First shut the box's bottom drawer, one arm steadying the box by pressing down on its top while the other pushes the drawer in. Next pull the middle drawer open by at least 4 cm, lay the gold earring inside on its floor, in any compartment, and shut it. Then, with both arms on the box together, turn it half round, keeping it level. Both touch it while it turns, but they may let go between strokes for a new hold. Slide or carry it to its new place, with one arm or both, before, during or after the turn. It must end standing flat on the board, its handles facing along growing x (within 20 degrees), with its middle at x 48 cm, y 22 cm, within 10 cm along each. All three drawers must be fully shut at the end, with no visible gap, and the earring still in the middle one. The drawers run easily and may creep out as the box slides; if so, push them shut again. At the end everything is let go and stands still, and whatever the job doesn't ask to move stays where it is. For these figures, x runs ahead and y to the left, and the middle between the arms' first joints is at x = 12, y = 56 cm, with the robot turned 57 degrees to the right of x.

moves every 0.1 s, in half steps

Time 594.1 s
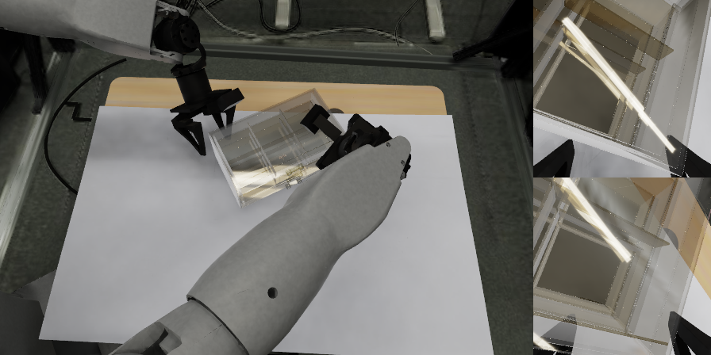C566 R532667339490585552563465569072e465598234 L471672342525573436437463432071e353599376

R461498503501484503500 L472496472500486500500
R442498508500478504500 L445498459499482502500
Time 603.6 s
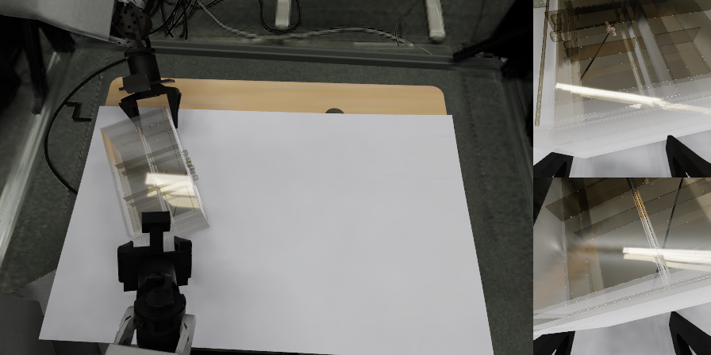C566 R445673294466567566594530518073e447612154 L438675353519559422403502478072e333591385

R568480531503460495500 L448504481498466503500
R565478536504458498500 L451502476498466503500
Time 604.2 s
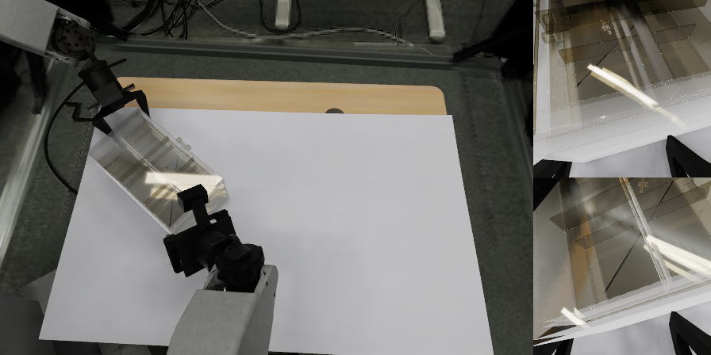C566 R461671300442567546578529555073e463605174 L428676349549559436420502440072e310584387

R541476549504462498500 L464498463497466501500
R534478548504462498500e527490597 L464498463496464502500
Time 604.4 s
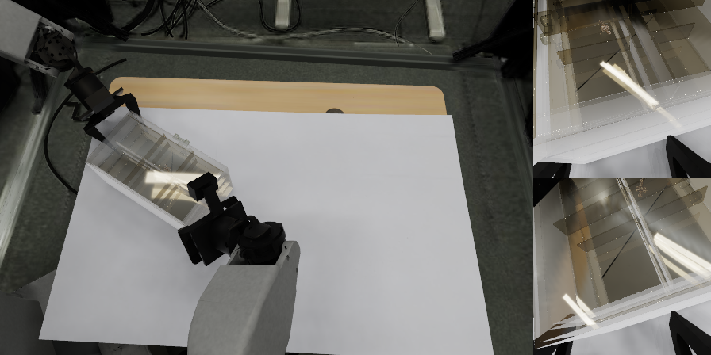C566 R465670303437567538570528565073e466604183 L426676346558559444429502429072e305582386

R528480547503462499500e520492600 L466498459496464502500
R523484548502462501500 L469498458497466501500e452496488
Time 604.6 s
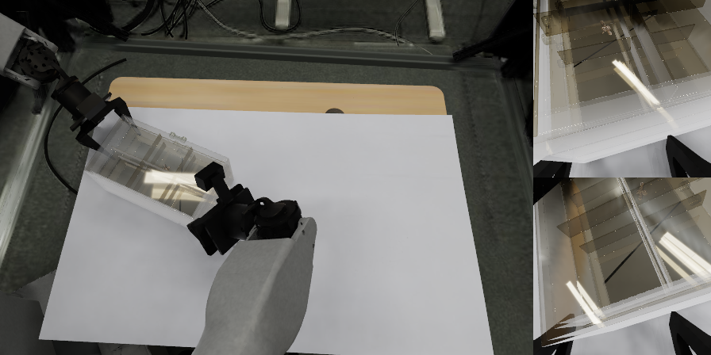C566 R467669305433567532563528572073e468604189 L424676344563559450437501422072e301581386

R522482550503462499500 L472498456497466501500e458502485
R520480553503462499500 L475498451496462502500
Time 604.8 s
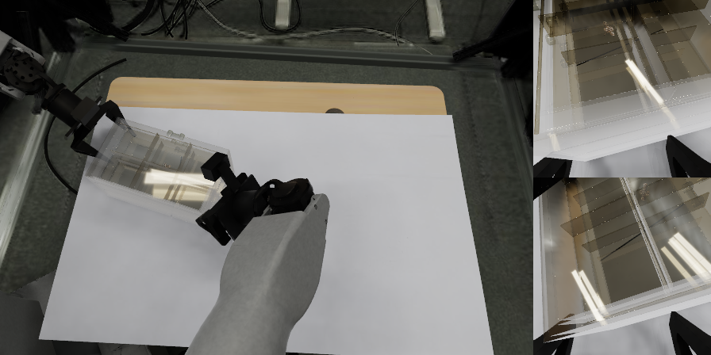C566 R470668308430567523553528580073e469602199 L422675343570559459448503415072e297581385

R510480550503466499500 L474500445495470501500
R503482546503470499500 L482498452495478501500
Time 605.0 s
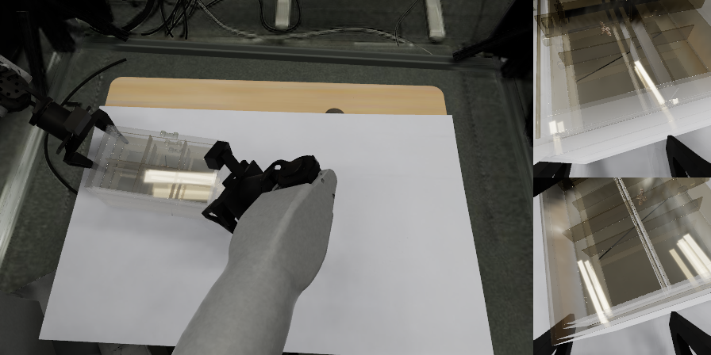C566 R472667313427567512540528587073e470600211 L419676337575559470461501408072e294581383

R509486524502484501500 L478498478497488501500
R519490504e514474520 L472498493
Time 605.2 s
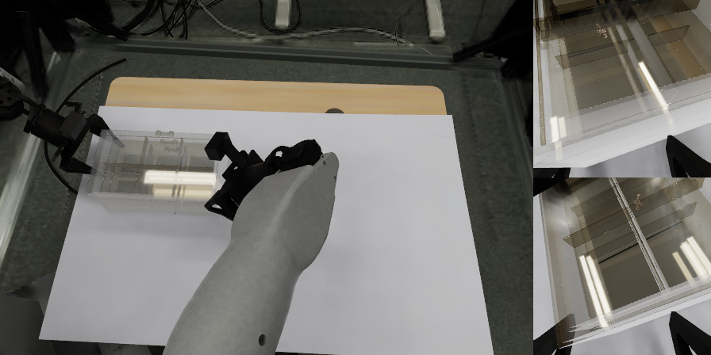C566 R473666315427567509536527589073e470599216 L419675335576559472465500406072e293582383

R537484485e523466497 L455488513
R564476466 L441478533
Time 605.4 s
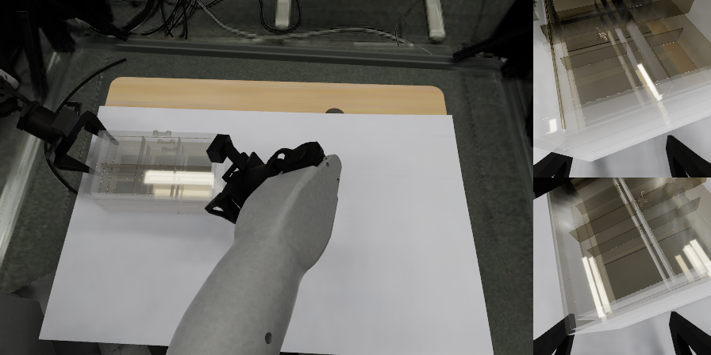C566 R475665313425566508534528590073e472596215 L415673337576558471464500407072e290578383

R555476474 L452486527
R544462472 L459460530
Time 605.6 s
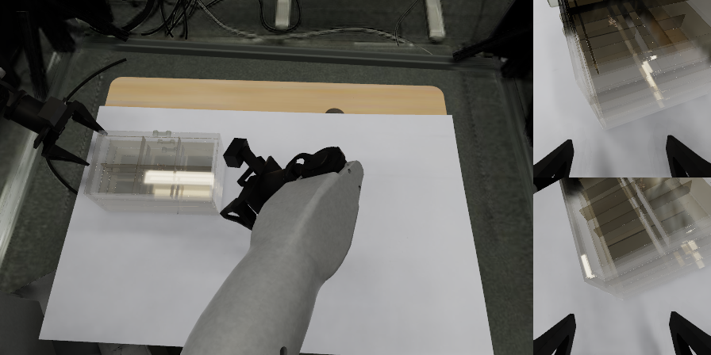C566 R480663311426567509536527589073e473594214 L410672341576559472465501406072e287573384

R537448464 L462428529
R530448464e530452464 L466418531
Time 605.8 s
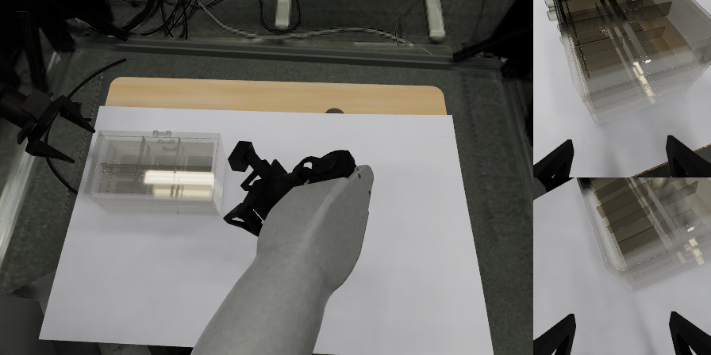C566 R483658307425566508535528589073e475591211 L405664341575559469463498407072e283565385

R530450473e532448470 L475430543
R525466485 L490460524
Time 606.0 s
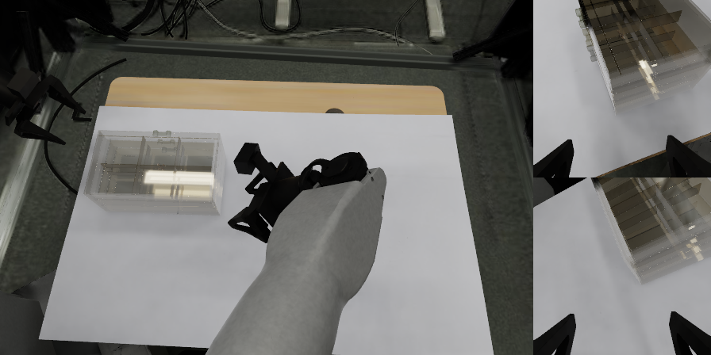C566 R486654304426566508535528589073e478587208 L403658347575559472465501406072e280558385

R512482500 L497486501
L502498492
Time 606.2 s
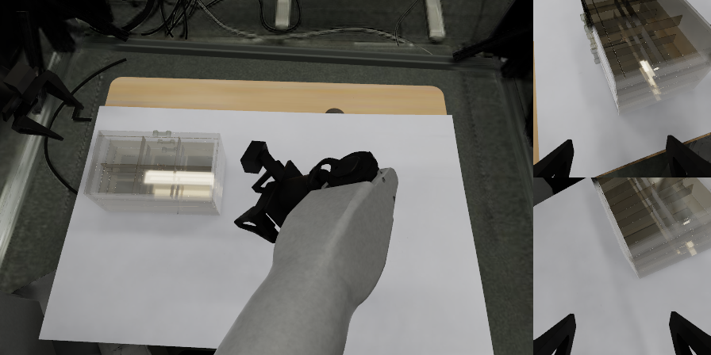C566 R488652304426567509536527589073e479586207 L403657347576559472465501406072e280557385

R493502500 L501498494
R496500500 L501498494
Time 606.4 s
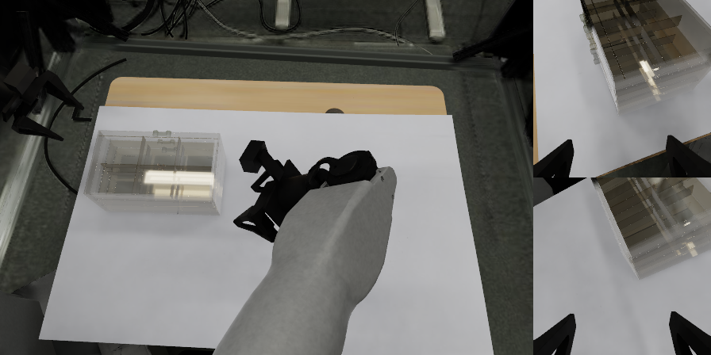C566 R487652304426567509536527589073e479586207 L403657347576559472465501406072e280557385

L501500494
L500500496
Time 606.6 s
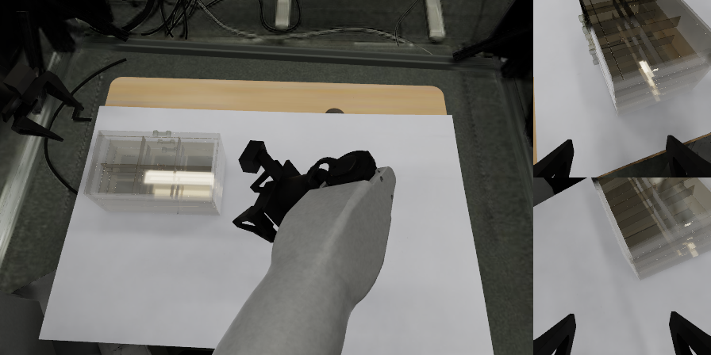C566 R487653304426567509536527589073e479586207 L403657347576559472464501407072e280557385

hold
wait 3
L521506487
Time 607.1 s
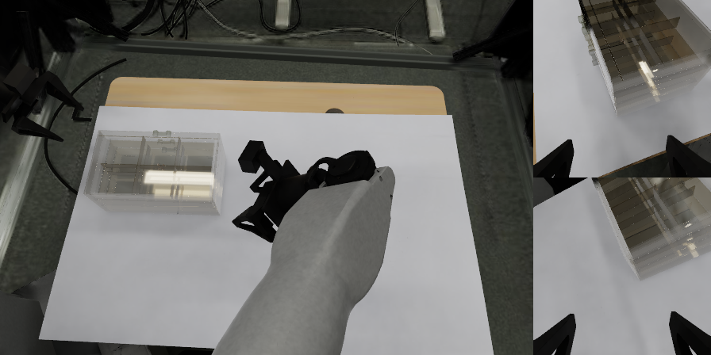C566 R487653304426567509535528589073e479586207 L404657346576559471464500407072e280558385

L544514472
L561522459500502500500
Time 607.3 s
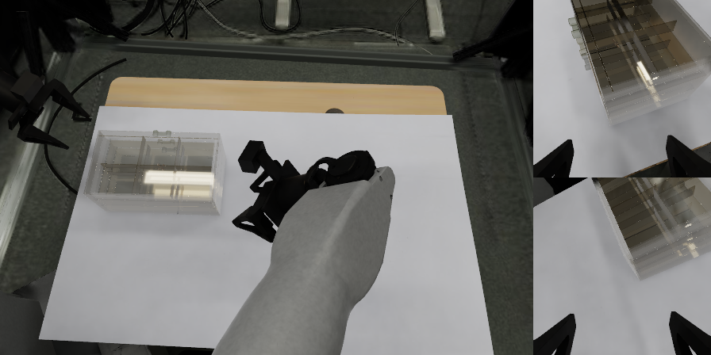C566 R487653304426567509535528589073e479586207 L408659342575559470464499407072e283563385

L567520456
L546514465
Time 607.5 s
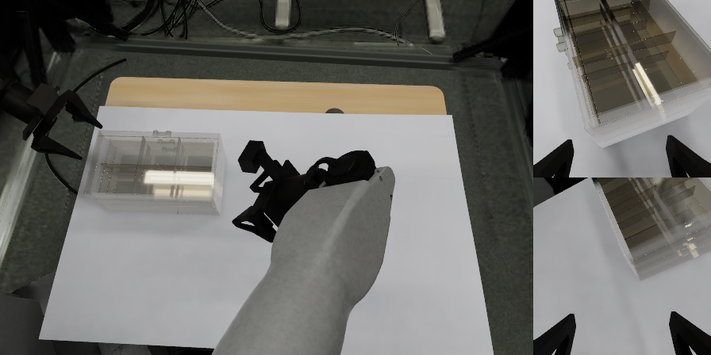C566 R487653304426567509535528589073e479586207 L414661337575559470464499407072e287569385

L522506467
L504504477
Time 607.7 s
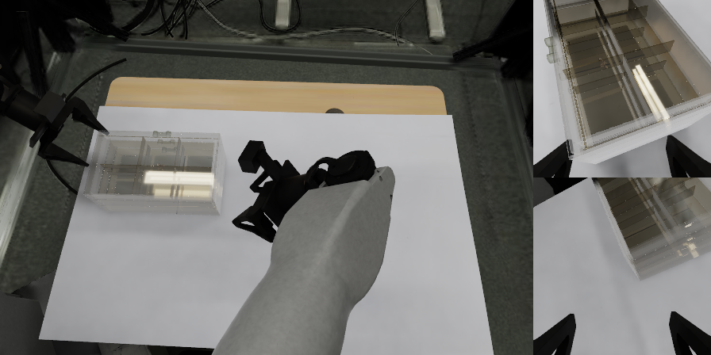C566 R487653304426567509535528589073e479586207 L416661335576558471464500407072e289572385

L500502484
L498500487
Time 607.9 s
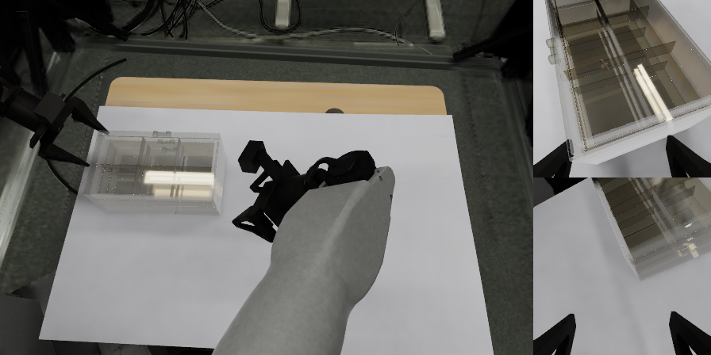C566 R487653304426567509535528589073e479586207 L416661335576559472465501406072e289572385

L498500487
L497502501
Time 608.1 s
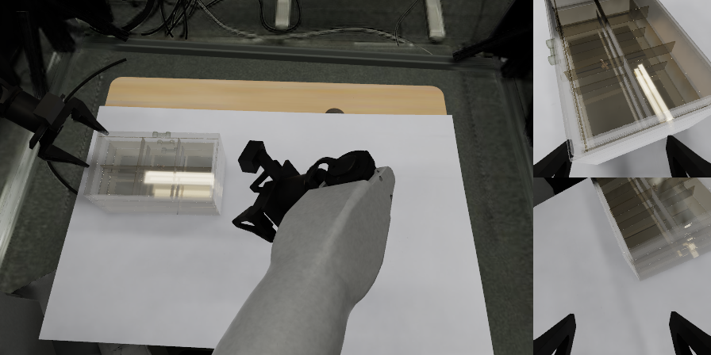C566 R487653304426567509535528589073e479586207 L416661335576559472465501406072e289572385

L499502518
L472492539
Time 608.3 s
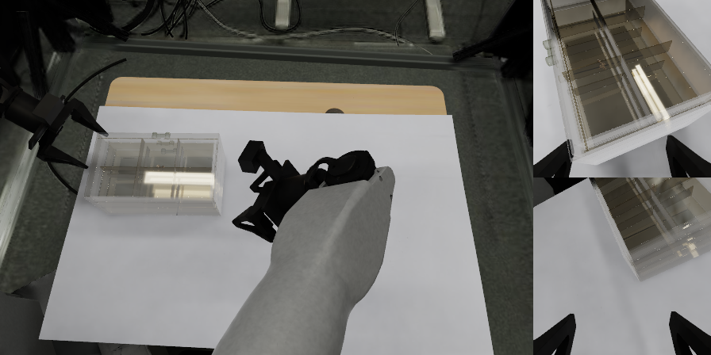C566 R487653304426567509535528589073e479586207 L416661334576558470463500407072e289572385

L446480556
L434480568
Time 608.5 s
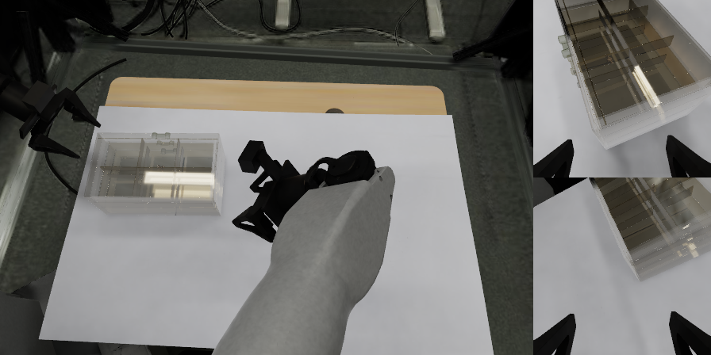C566 R487653304426567509535528589073e479586207 L411658340576558470463500407072e284565385

L437482560
L462488529
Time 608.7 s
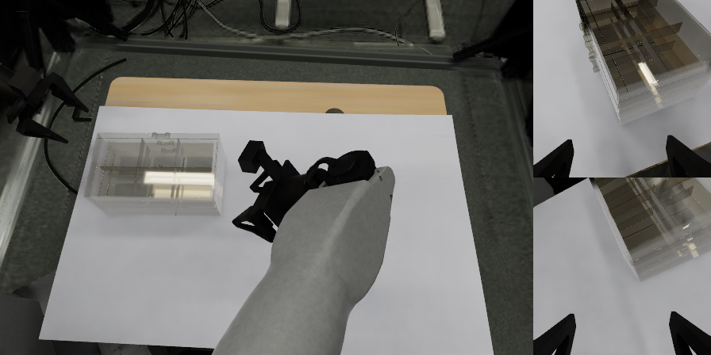C566 R487653304426567509535528589073e479586207 L405656346576559471464501407072e281559385

L485496510
hold
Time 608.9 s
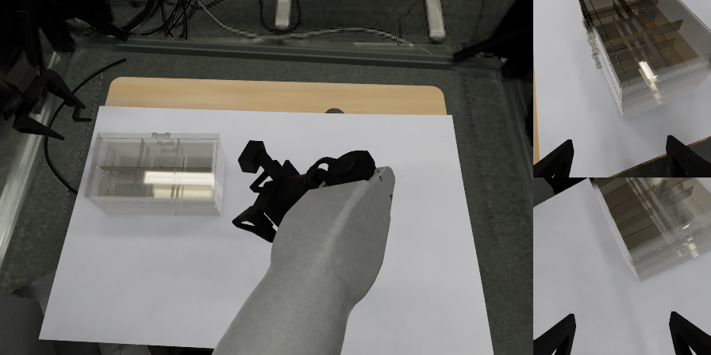C566 R487653304426567509535528589073e479586207 L404656347576559471464501407072e280557385

L498502496
hold
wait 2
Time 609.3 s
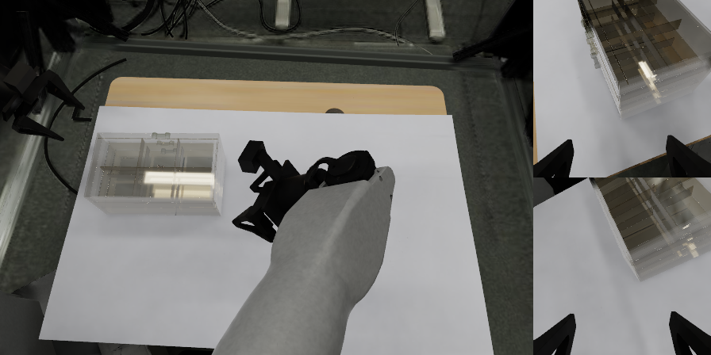C566 R487653304426567509535528589073e479586207 L404656346575559471464501407072e280557385

hold
hold
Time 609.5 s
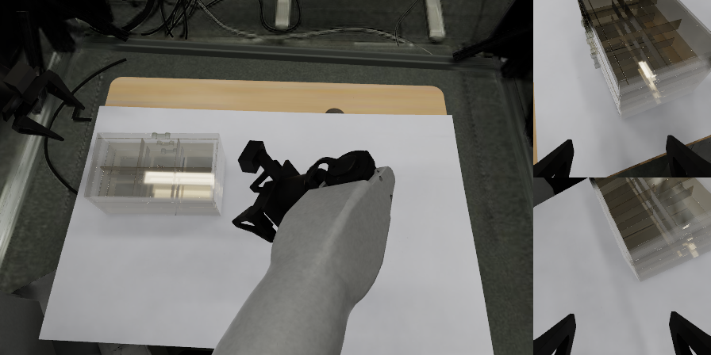C566 R487653304426567509535528589073e479586207 L404656346575559471464501407072e280557385

hold
hold
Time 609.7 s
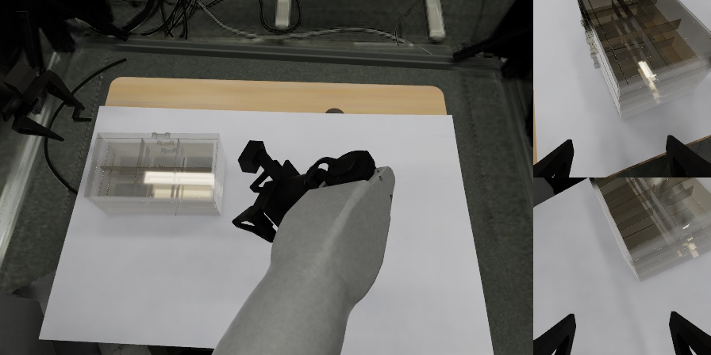C566 R487653304426567509535528589073e479586207 L404656346575559471464501407072e280557385

hold
hold
